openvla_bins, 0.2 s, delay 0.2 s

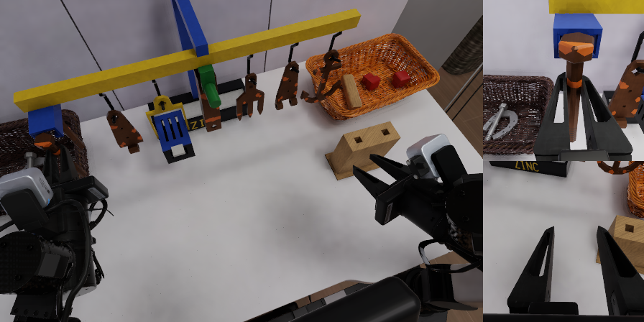R 198 8 477, -48 -50 73, 85 -46 24, 35. L -267 -12 441, -32 -85 42, 95 -29 14, 11. Camera 655, 0 -46 -89

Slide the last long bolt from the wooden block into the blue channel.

128 128 128 128 128 128 95 128 130 126 128 128 128 0
